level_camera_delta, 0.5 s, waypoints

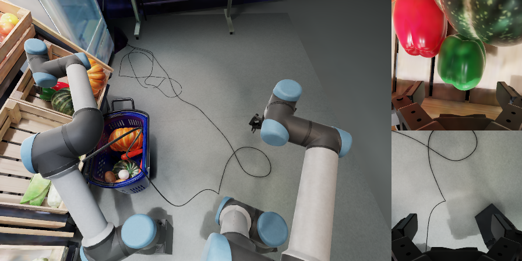R 270 733 431, 2 100 3, 75 1 -66, 85. L -812 759 767, -50 86 8, 4 12 -99, 83. Camera 1362, -1 84 54, 100 2 0

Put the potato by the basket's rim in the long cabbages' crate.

R500500500 L691475447486503484501
